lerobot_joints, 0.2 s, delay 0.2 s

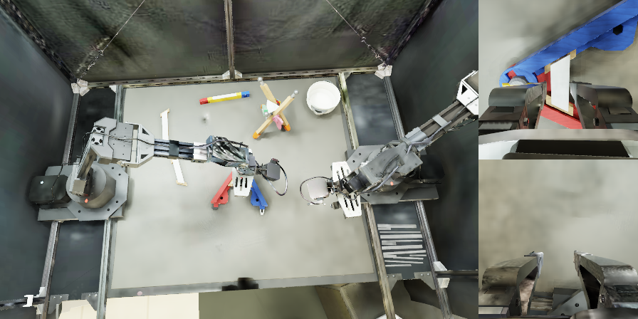R joints 29 -29 50 -6 60 28, -94 -275 126, -2 17 -99, 100 9 0, 33. L joints 0 33 -7 0 65 8, 5 -10 29, -1 0 -100, -99 11 1, 24. Camera -283 1 1022, 34 -1 -94, -5 -100 -1
{"right_j1.pos": 29.4, "right_j2.pos": -28.8, "right_j3.pos": 50.5, "right_j4.pos": -6.0, "right_j5.pos": 60.2, "right_j6.pos": 27.8, "right_grip.pos": 51, "left_j1.pos": -0.4, "left_j2.pos": 33.3, "left_j3.pos": -7.1, "left_j4.pos": 0.4, "left_j5.pos": 64.9, "left_j6.pos": 8.4, "left_grip.pos": 37}

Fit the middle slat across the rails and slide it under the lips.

{"right_j1.pos": 29.4, "right_j2.pos": -28.8, "right_j3.pos": 50.5, "right_j4.pos": -6.0, "right_j5.pos": 60.2, "right_j6.pos": 27.8, "right_grip.pos": 52, "left_j1.pos": -0.5, "left_j2.pos": 30.0, "left_j3.pos": -7.8, "left_j4.pos": 0.5, "left_j5.pos": 67.4, "left_j6.pos": 8.2, "left_grip.pos": 37}
